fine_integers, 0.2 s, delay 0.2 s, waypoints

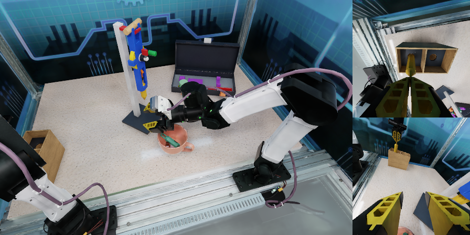R 233 52 184, 31 92 -24, 91 -21 36, 45. L 205 454 202, 3 3 -100, 98 -18 2, 4. Camera -225 73 694, 64 -17 -75, -26 -96 0
23310,5219,18396,-14729,-15475,-15111,4541,20533,45363,20238,-24070,-20110,-623,400

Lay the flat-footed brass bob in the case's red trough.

23328,5172,18474,-14774,-15406,-15123,4588,19280,44601,24510,-24081,-20125,-2759,0
